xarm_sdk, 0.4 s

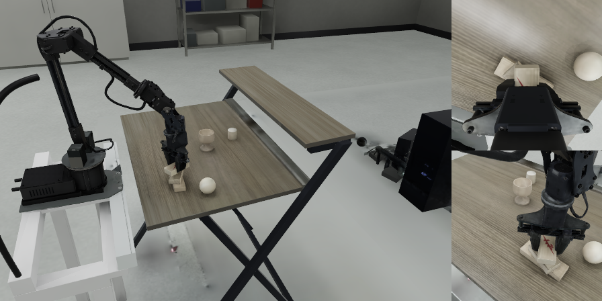R 222 -59 55, 6 0 -100, 48 -88 3, 29. Camera 97 -849 554, 27 82 -50, 95 -31 0
arm.set_servo_cartesian([221.5, -59.3, 55.5, 178.3, -2.7, 28.6])
arm.set_gripper_position(433)

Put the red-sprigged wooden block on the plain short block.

arm.set_servo_cartesian([218.6, -57.8, 42.7, 179.7, -1.7, 28.6])
arm.set_gripper_position(313)
